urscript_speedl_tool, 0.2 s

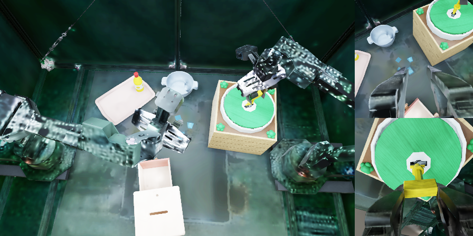R 243 658 372, -1 100 -1, 88 2 47, 42. L -4 604 265, 41 65 64, 84 0 -54, 27. Camera 927, 0 91 41, 100 -1 0

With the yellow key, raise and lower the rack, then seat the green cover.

speedl(in_tool([-0.021, -0.012, 0.004, 0.00, 0.00, 0.00]), a=5) # right
rq_move(255) # right
speedl(in_tool([0.000, 0.000, 0.000, 0.00, 0.00, 0.00]), a=5) # left
rq_move(144) # left
